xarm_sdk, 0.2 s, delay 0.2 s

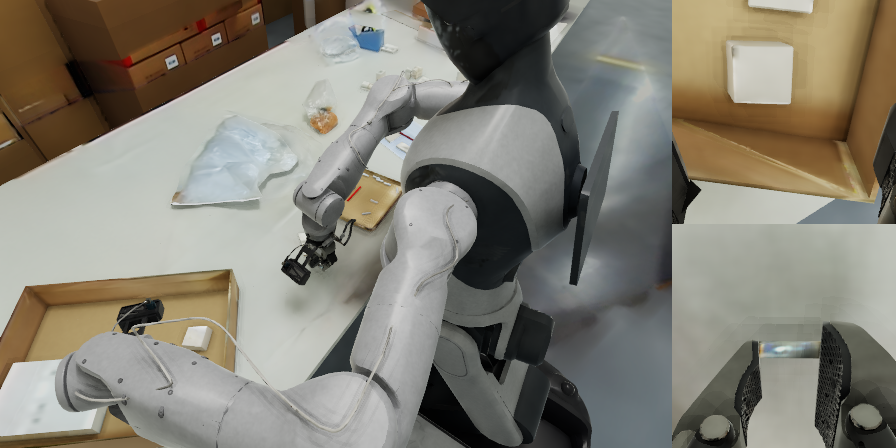R 282 139 39, 0 0 -100, 99 -13 0, 24. L 311 566 167, 29 -24 -93, -64 -77 0, 79. Camera -95 609 874, 38 -55 -74, -82 -57 0
right.set_servo_cartesian([281.9, 138.6, 39.0, -179.9, 0.2, 82.8])
right.set_gripper_position(167)
left.set_servo_cartesian([310.7, 566.2, 166.6, -180.0, -21.9, -39.6])
left.set_gripper_position(560)

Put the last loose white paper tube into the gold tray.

right.set_servo_cartesian([284.2, 139.9, 90.4, -180.1, -0.2, 82.6])
right.set_gripper_position(0)
left.set_servo_cartesian([310.6, 566.4, 166.4, -180.0, -22.0, -39.6])
left.set_gripper_position(561)
